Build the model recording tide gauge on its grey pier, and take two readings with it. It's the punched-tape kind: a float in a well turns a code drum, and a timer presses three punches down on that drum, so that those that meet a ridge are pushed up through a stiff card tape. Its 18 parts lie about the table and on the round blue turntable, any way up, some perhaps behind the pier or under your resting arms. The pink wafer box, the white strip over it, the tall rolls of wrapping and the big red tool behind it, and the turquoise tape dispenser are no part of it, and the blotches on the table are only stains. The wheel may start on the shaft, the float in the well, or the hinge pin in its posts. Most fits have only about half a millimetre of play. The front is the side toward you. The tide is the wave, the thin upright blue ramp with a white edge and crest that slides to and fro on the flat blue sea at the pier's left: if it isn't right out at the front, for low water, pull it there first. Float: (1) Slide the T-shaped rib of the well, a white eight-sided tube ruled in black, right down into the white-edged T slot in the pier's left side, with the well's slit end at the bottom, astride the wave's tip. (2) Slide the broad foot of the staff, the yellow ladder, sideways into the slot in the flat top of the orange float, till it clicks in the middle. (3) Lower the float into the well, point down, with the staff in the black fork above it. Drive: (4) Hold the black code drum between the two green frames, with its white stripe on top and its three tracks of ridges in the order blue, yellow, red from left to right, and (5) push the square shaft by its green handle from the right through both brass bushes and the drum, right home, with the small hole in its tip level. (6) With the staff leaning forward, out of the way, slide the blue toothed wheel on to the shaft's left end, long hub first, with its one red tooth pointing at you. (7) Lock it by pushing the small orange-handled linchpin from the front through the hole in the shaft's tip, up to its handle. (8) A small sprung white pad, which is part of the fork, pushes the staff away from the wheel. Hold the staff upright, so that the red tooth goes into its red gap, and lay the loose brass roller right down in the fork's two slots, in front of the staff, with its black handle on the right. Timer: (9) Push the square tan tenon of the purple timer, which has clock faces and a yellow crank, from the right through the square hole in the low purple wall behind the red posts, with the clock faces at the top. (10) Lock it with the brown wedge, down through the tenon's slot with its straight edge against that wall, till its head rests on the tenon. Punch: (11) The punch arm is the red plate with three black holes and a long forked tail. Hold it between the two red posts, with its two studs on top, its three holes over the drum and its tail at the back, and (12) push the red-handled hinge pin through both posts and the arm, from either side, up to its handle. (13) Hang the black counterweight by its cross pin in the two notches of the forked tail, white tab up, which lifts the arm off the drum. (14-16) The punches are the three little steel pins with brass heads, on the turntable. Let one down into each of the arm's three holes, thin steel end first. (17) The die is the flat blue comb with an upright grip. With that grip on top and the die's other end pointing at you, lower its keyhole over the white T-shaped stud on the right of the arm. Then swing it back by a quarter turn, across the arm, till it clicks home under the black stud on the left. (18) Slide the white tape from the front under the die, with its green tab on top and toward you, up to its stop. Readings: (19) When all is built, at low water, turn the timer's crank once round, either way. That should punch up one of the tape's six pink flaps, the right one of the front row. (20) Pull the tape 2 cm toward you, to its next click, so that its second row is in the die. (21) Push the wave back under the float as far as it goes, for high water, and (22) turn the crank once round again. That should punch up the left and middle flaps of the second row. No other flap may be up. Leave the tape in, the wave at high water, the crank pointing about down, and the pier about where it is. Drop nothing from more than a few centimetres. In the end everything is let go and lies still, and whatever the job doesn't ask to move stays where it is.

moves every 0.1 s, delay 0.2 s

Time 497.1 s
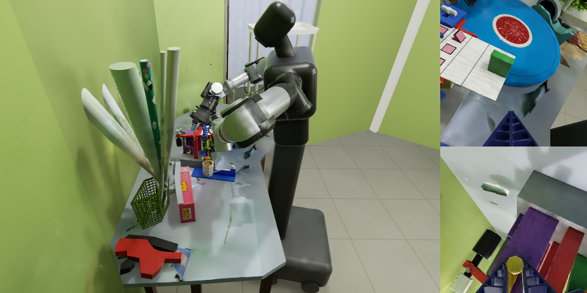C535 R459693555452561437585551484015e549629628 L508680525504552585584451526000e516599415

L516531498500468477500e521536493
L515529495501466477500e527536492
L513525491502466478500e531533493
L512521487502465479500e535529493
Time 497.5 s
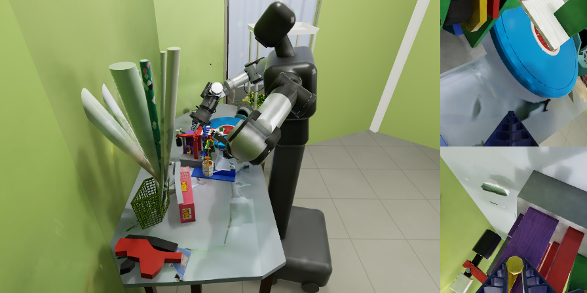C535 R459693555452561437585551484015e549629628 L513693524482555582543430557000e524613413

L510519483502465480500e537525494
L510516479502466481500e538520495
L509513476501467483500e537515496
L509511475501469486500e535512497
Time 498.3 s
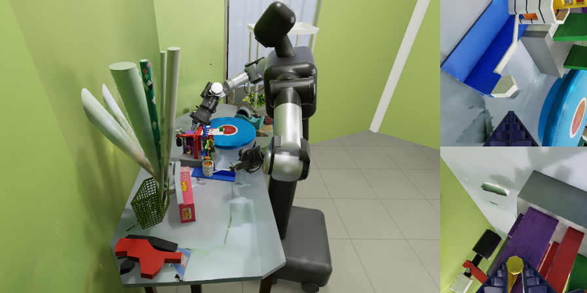C535 R459693555452561437585551484015e549629628 L519706506447569549452428550000e550628409

L501500497500497499500e505500500
hold
hold
hold
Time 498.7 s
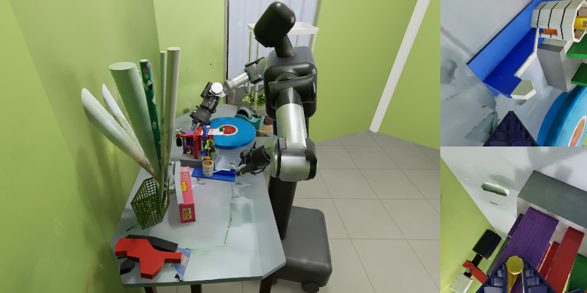C535 R459693555452561437585551484015e549629628 L520707504446571545446430546000e554629409

hold
L499503501
L499507501501499500500
L499508501
L500509500
L500510500
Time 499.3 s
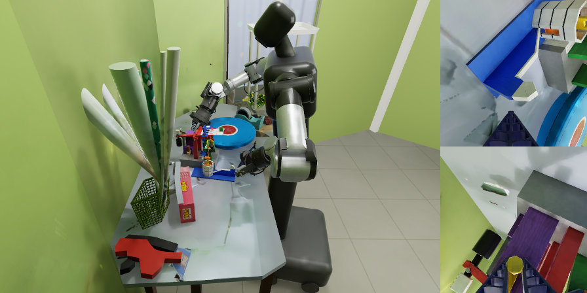C535 R459693555452561437585551484015e549629628 L520709504446571546445429545000e554630410

L500508500
L499508500
L499509500
L498506500
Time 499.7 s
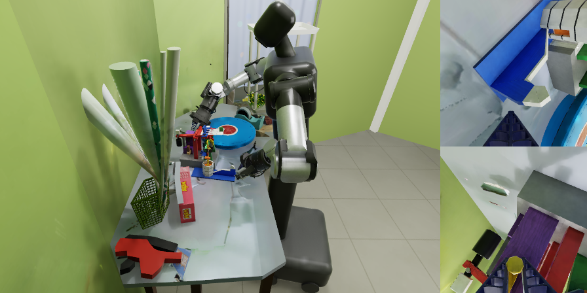C535 R459693555452561437585551484015e549629628 L520712504446571546445429545000e555632411

L497504500
L495504501
L493503501
L492500501
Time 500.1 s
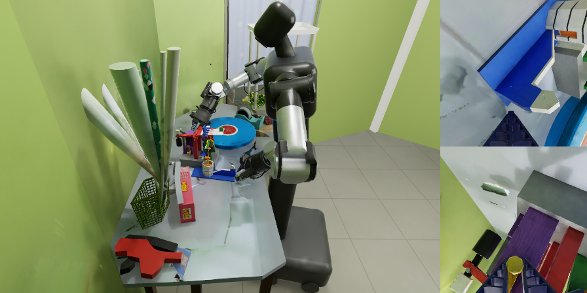C535 R459693555452561437585551484015e549629628 L519714504446571545445429545000e554633412

L491500502
L491500502
L491499501
L490499501
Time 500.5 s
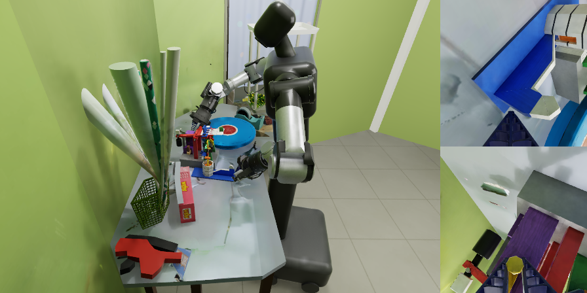C535 R459693555452561437585551484015e549629628 L517715505446571546445430545000e553633412

L489499501
L488499501
L488499501
L488499501
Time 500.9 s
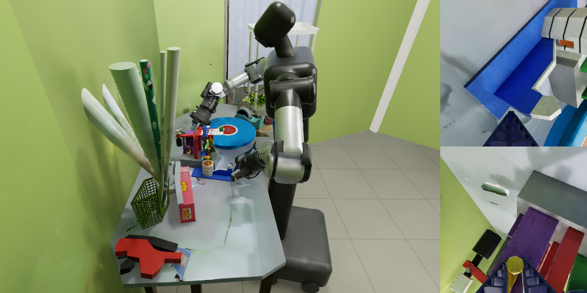C535 R459693555452561437585551484015e549629628 L513715506446571546445430545000e550633413

L489499501
L489499501
L489499501
L488498501
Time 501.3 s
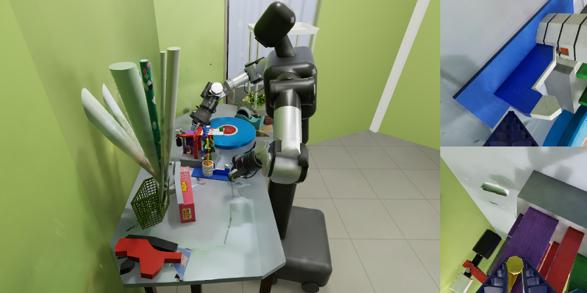C535 R459693555452561437585551484015e549629628 L511715506447571546445430545000e548634413

L488498500
L488498500
L488499501
L488499501
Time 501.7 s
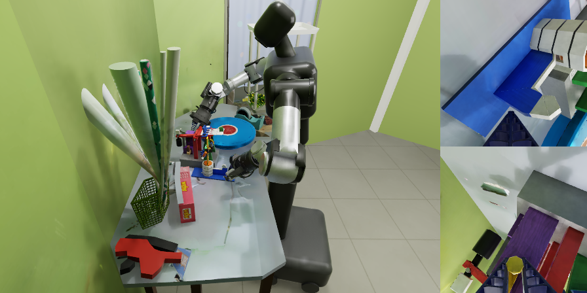C535 R459693555452561437585551484015e549629628 L508715507447571546445430545000e546634414

L488499501
L489499500
L491499500
L492499500
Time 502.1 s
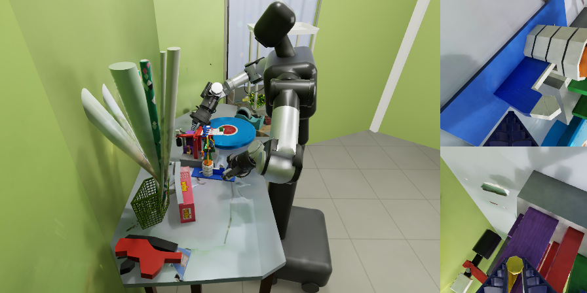C535 R459693555452561437585551484015e549629628 L504715507447571546445430545000e544634414

L492499500
L491499500
L493499500
L494499500
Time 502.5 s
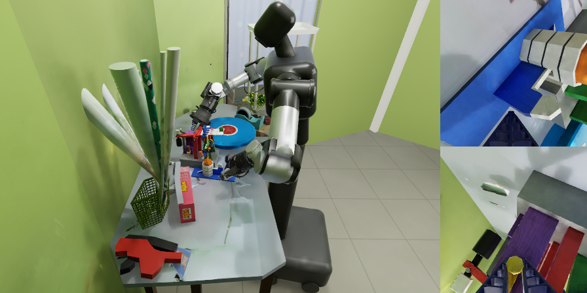C535 R459693555452561437585551484015e549629628 L503715508447571546445430545000e543634415

L493499500
L493499500
L493499500
L494499500
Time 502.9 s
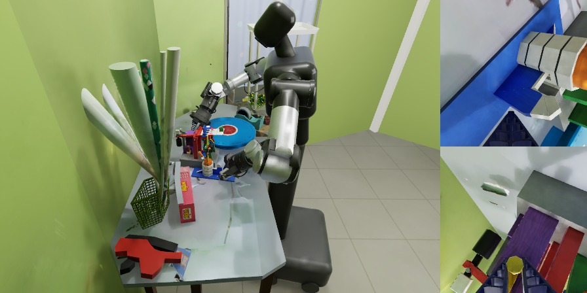C535 R459693555452561437585551484015e549629628 L501715508446571546445430545000e542634415

L494499500
L493499500
L493499500
L494499500
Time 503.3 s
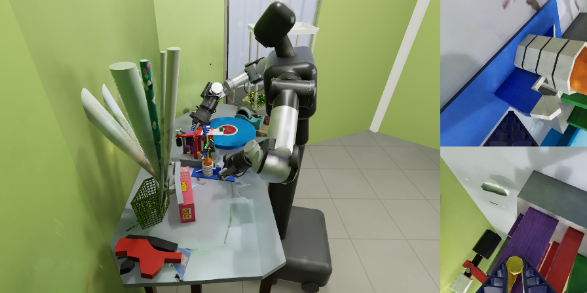C535 R459693555452561437585551484015e549629628 L500715508446571546445429545000e541634415

L495499500
L495500500
L495500500
L495500500
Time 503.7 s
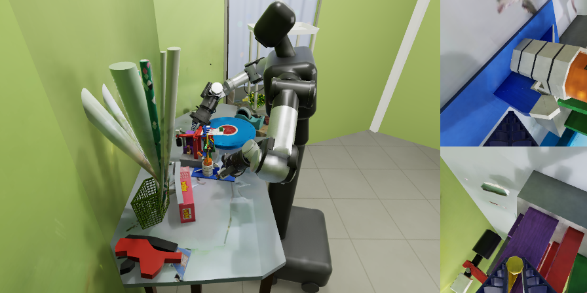C535 R459693555452561437585551484015e549629628 L498715508446571546445429545000e540634415

L495499500
L496499500
L496498500
L496498500
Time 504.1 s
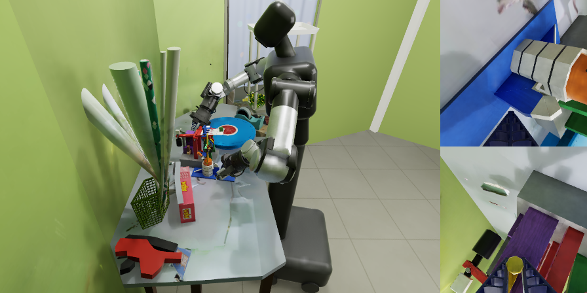C535 R459693555452561437585551484015e549629628 L498715508447571546445430545000e540633415

L496499500
L496499500
L496498500
L496498499
L501491498
L506484497
L507476498
L506471499
L504481500
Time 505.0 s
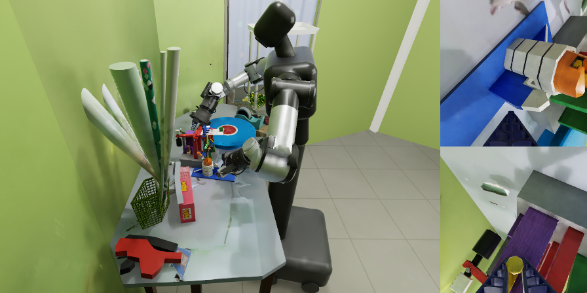C535 R459693555452561437585551484015e549629628 L499709507445571545446429545000e540631414

L502493501
L501500499
hold
hold
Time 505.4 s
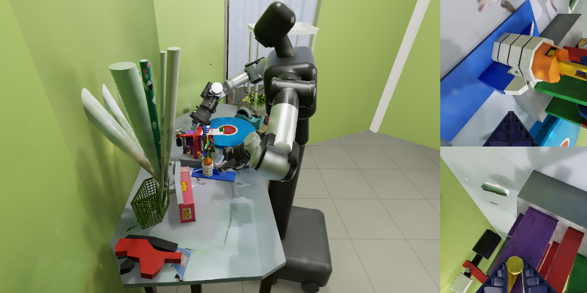C535 R459693555452561437585551484015e549629628 L500704508446570546446429545000e539628412

L499496501500504503500e500496498
L493482505500511511500e503490493
L488466509499520521500e506483489
L491455513496528528500e508477486
L501453513493534532500e508473486
L513457513492536532500e507470487
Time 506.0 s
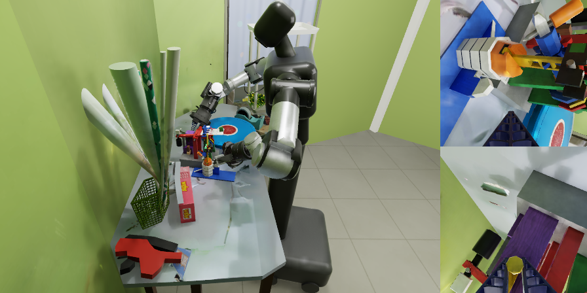C535 R459693555452561437585551484015e549629628 L497689512444553563493420560000e541620408

L522467510491534530500e505473490
L523478507491528524500e504478493
L517490503494517514500e502486496
L507496501498506505500e501494498
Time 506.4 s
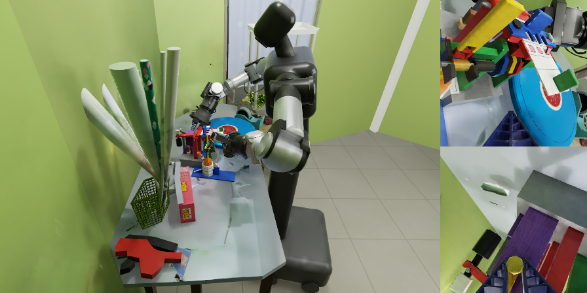C535 R459693555452561437585551484015e549629628 L503677516457542580547435560000e543612404

L502500500
hold
hold
hold
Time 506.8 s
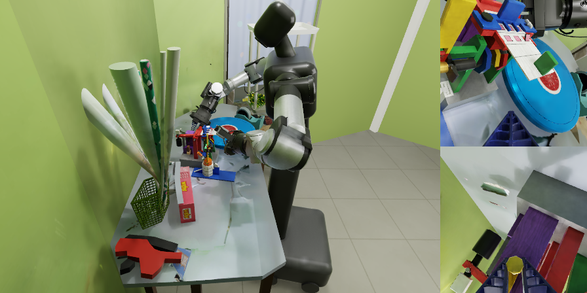C535 R459693555452561437585551484015e549629628 L505676516459542581553439558000e543610403

R497499501
R493499502
R491497502
R491495502
R492493502
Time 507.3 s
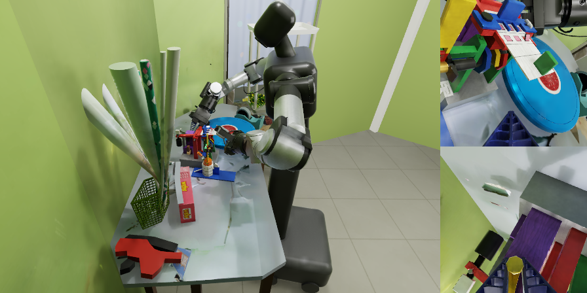C535 R458693556452561436585550484015e548629627 L505676516459542581553439558000e543610403

R492491502
R492489502
R493487502
R496487501
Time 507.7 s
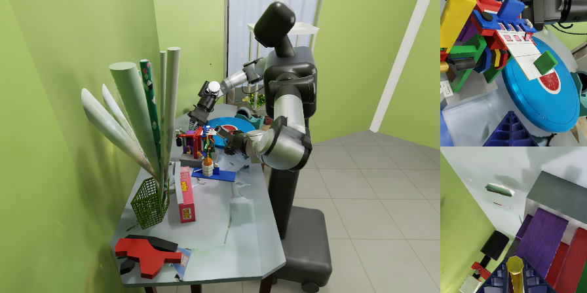C535 R456691556453561436585550485015e546628627 L505676516459542581553439558000e543610403

R498487501
R501488500
R503489500
R504491499
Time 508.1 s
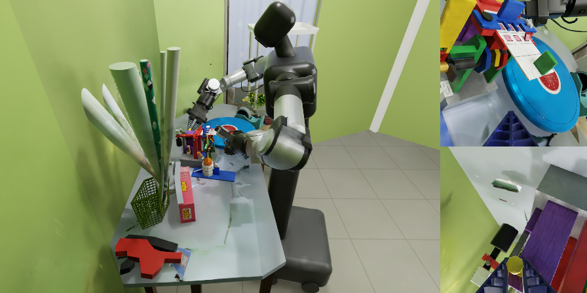C535 R455687556452561437585550484015e546625628 L505676516459542581553439558000e543610403

R506492498
R507493498
R508494498
R510497498
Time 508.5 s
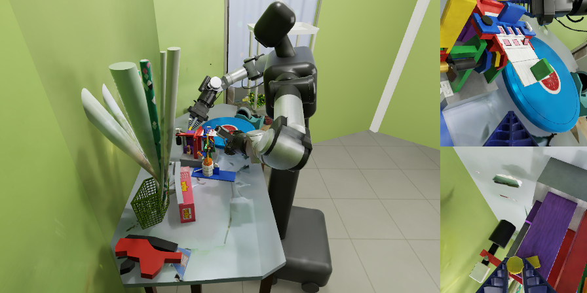C535 R457684556452561437585550484015e548623631 L505676516459542581553439558000e543610403

R510498498
R510501498
R510503498
R510505498
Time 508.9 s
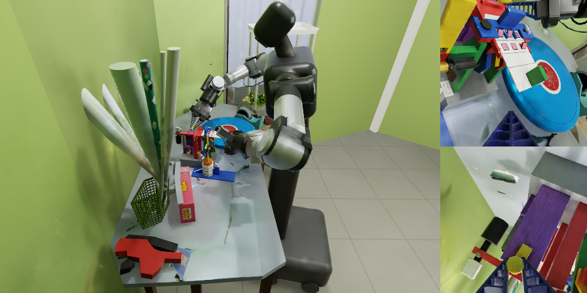C535 R460683555452560437585551484014e549622632 L505676516459542581553439558000e543610403

R510507498
R507509499
R502505500
R500506500
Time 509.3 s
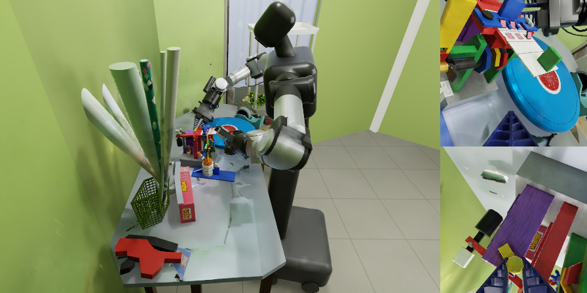C535 R464686555453561436585550484015e551623633 L505676516459542581553439558000e543610403

R500507500
R499503501
R498502501
R497504501
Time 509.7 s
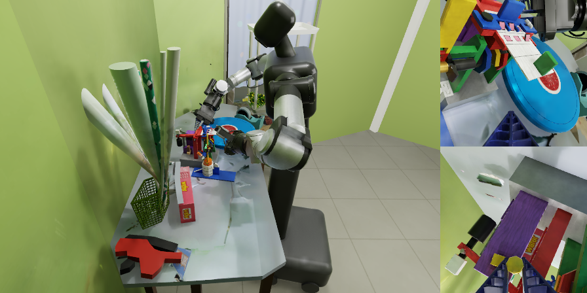C535 R465689554452561437585550484015e552625632 L505676516459542581553439558000e543610403

R497504501
R497503501
R497503501
R497503501
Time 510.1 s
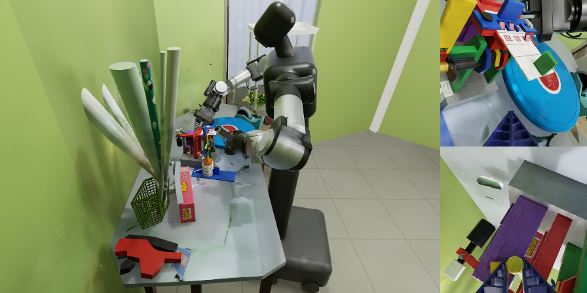C535 R464691555452561437585550484015e551626631 L505676516459542581553439558000e543610403

R497502501
R497502501
R496502501
R496502501
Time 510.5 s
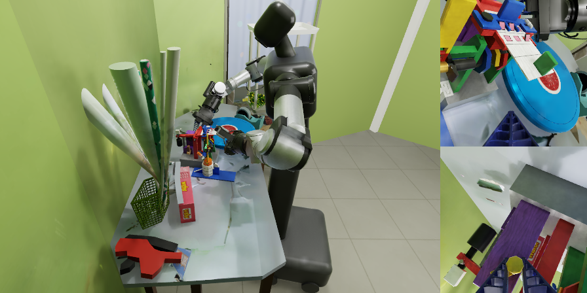C535 R462692555452561437585551484015e551627630 L505676516459542581553439558000e543610403

R497501501
R497501501
R496501501
R495501501
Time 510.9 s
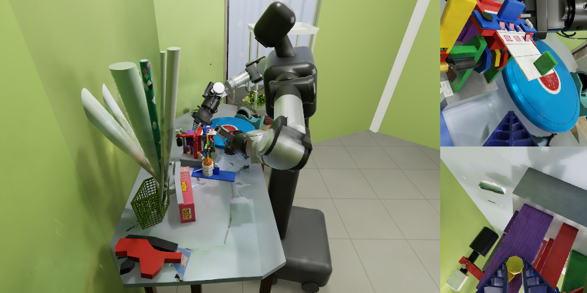C535 R461693555452561437585550484015e550628629 L505676516459542581553439558000e543610403

R496501501
R498500500
hold
hold
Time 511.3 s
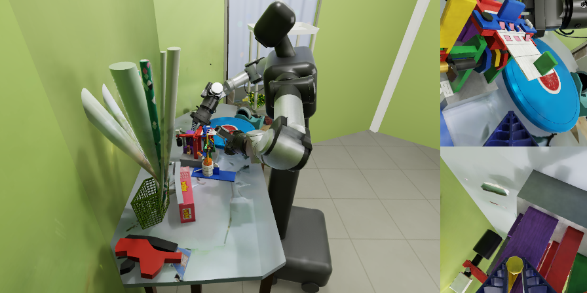C535 R459693555452560437585550484015e549629628 L505676516459542581553439558000e543610403

hold
R500500500500499500516 L500500500500500500540
R500500500500499500516 L500500500500500500540
R499499500500500500513 L500500500500500500540
R497498501 L500500500500500500539
